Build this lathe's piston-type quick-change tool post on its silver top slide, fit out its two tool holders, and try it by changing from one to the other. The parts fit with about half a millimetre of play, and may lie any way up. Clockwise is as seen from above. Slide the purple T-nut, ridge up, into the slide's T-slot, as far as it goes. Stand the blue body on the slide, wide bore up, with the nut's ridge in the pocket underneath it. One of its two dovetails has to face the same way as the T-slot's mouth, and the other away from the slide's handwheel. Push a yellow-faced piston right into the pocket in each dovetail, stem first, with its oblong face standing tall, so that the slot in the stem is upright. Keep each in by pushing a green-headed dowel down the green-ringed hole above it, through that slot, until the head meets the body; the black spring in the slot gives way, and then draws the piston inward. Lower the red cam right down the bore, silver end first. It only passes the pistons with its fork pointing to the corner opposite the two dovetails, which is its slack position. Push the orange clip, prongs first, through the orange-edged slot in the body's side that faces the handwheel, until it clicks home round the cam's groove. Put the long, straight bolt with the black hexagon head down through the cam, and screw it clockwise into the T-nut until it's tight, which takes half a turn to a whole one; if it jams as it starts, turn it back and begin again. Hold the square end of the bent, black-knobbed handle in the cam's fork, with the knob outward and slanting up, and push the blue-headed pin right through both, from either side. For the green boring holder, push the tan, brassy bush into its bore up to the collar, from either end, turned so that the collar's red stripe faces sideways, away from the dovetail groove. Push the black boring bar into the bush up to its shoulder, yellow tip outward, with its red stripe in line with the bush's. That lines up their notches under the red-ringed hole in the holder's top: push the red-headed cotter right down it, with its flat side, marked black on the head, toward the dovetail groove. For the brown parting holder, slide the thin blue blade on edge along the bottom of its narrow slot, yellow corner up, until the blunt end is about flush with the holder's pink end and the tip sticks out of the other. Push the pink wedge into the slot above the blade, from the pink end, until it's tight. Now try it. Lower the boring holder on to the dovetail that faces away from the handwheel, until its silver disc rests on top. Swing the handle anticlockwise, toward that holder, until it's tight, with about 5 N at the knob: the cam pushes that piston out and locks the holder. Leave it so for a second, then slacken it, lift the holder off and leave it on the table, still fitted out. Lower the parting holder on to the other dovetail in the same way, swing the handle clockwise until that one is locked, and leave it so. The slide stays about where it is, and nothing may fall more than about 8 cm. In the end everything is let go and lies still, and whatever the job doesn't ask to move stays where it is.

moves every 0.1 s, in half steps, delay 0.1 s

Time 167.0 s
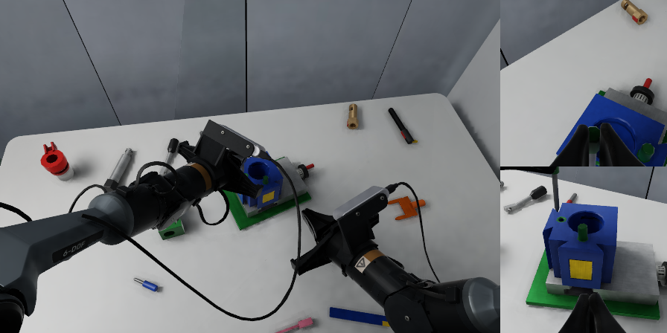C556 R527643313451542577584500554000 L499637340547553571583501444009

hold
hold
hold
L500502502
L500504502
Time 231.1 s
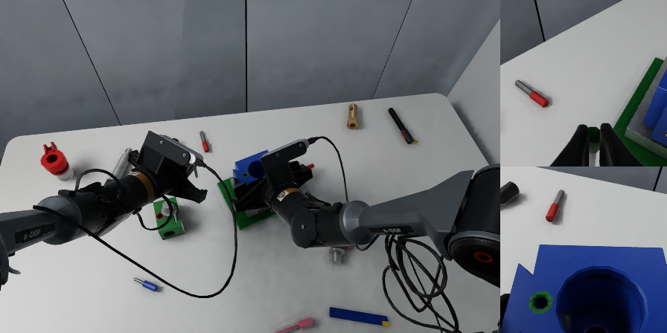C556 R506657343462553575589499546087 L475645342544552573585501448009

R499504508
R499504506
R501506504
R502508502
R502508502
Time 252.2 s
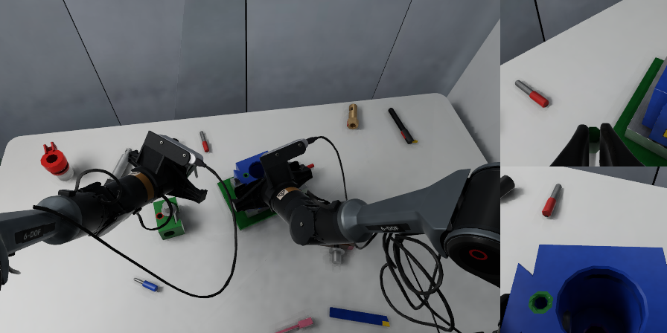C556 R506658344463555575589499545087 L475645342544552573585501448009

R499504504503502508490
R499504506497500508490
R493506505496500501490
R490504503495500495490
R492506501498500498490
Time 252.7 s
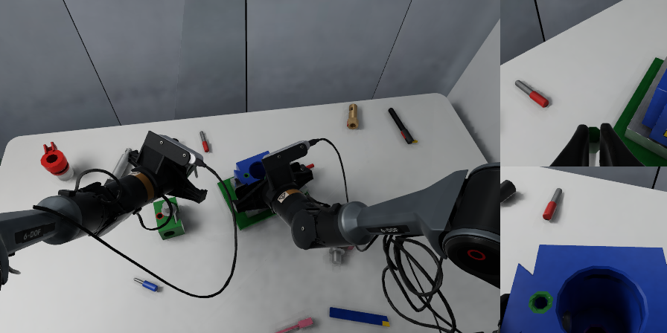C556 R506658344462554575589500545087 L475645342544552573585501448009

R496506501502500500490
R498508500
R498510498
R498514498500500500490
R499516496
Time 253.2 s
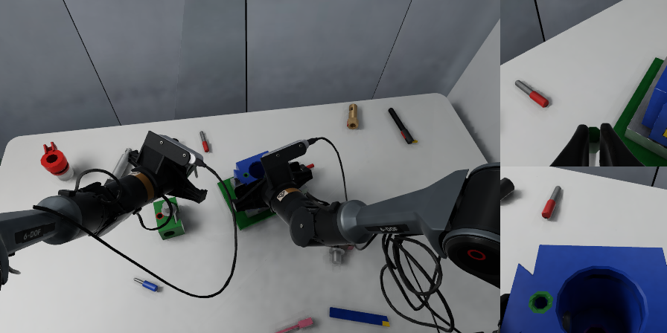C556 R506658344463554575589500545087 L475645342544552573585501448009

R497516496
R498516498
R499516496
R497516496
R497516496
R497516496
R499516496
R499516496
R497516496
R497516496
R497516496
R497516496
R499516496
R496504499
R494494503504500503490
R494494503
R496494503
R496496503
R494496501
R494496501
R494496501
R496496501
R496496501
R496498501
R496498501
R496498501
hold
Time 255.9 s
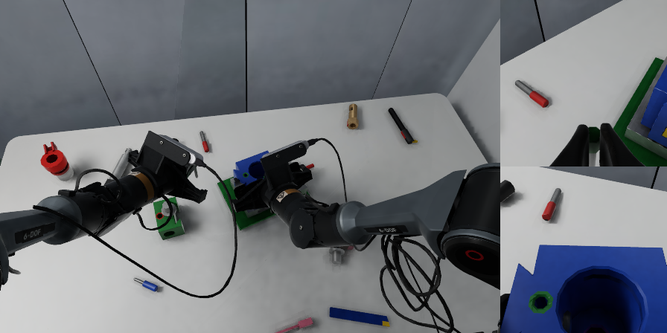C556 R506658344463553576590500545087 L475645342544552573585501448009

hold
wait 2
R500500502502498500490
R501502504498500500490
R501504508494500499490
R499506504499500496490
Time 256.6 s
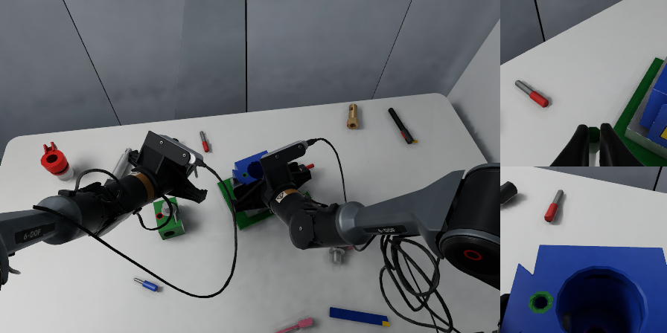C556 R506658344462553576589500545087 L475645342544552573585501448009

R498508500505500493490
R504506499508502499490
R510508499507502505490
R514508504497502508490
R511506508489502509490
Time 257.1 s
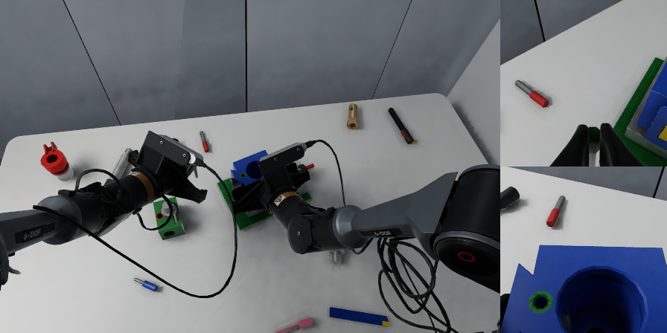C556 R505658344461549578589498546087 L475645342544552573585501448009

R505508505486502498490
R500506502489500490490
R502506498495502493490
R508508497498502498490
R511510495
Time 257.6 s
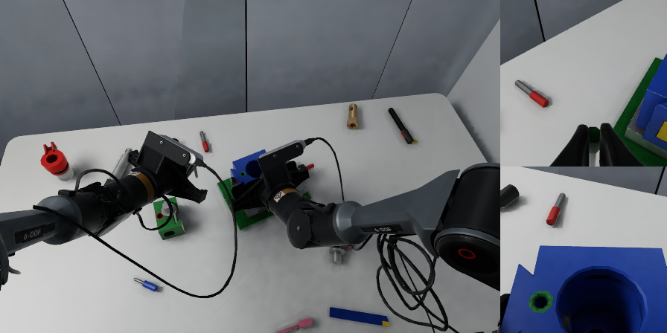C556 R505658345461552576589499546087 L475645342544552573585501448009

R511514493
R511516493
R509518493495500495490
R509518493495500495490
R509518493495500495490
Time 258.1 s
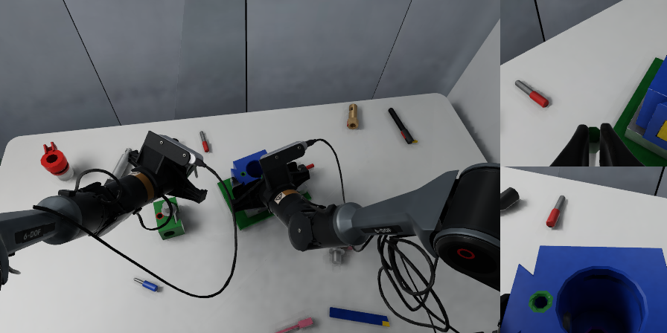C556 R505658345461551577589500545087 L475645342544552573585501448009

R509516493495500495490
R509518493495500495490
R509518493495500495490
R509516493495500495490
R509514495497500496490
R509514495
R506512497
R506510497
R506510497
R506510497
R506510497
R506510497
R506510497
R506510497
R506510497
R504508497
R504508497
R506502497
R506494499
R506496497
R504496497
R504496499
R504496499
R504496499
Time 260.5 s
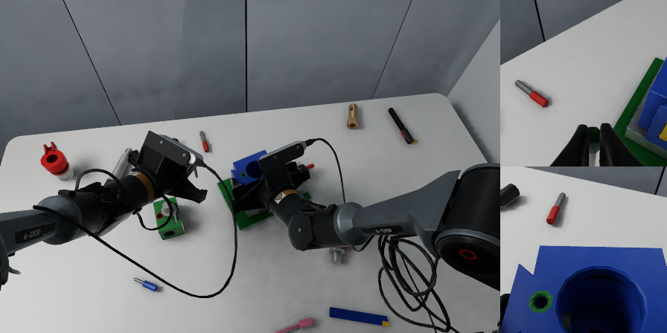C556 R505658344461552576589499546087 L475645342544552573585501448009

R504496499
R504496499
R502496498
R502496500
R500496500
R500496502
R500496502
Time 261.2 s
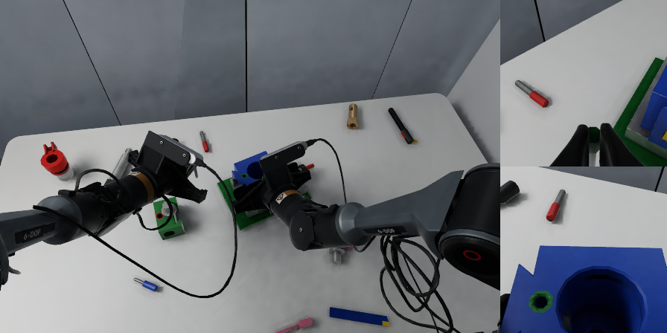C556 R505658344461553576589499546087 L475645342544552573585501448009

R500496502
R501496504503502504490
R503498506505504505490
R503498510501504506490
R500500512496502501490
R497504506503500496490
R496508501509500491490
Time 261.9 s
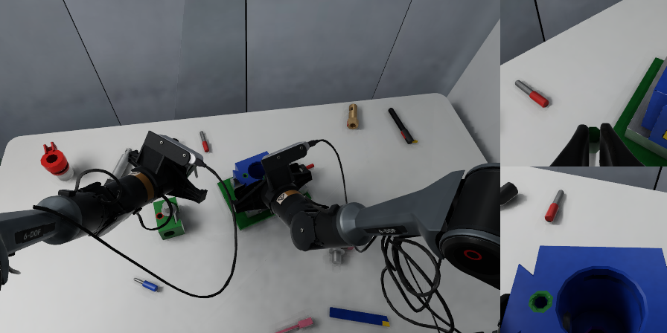C556 R506658344461553576589500545087 L475645342544552573585501448009

R500506500514502500490
R508506503515502508490
R507504509504502513490
R502502512492500511490
R496506512490500499490
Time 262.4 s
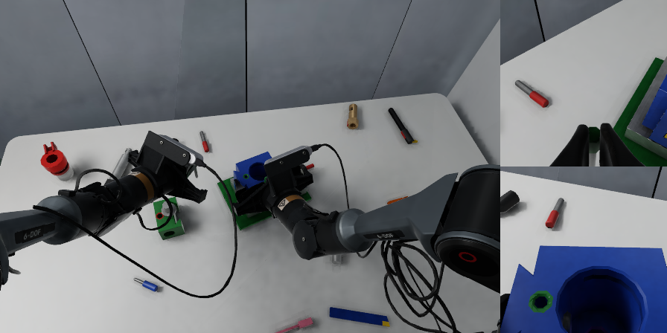C556 R506658343460548578589501545087 L475645342544552573585501448009

R494508511489502490490
R497508508497502494490
R501506504504502501490
R502508502506502503490
R500510502
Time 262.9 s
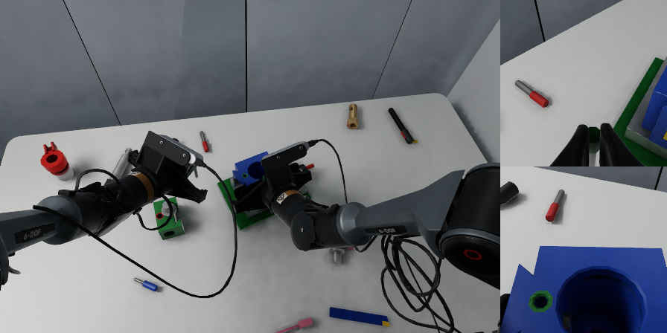C556 R506658344461552576589501545087 L475645342544552573585501448009

R500512500502502500490
R500514500
R500514500
R500514502
R500514502
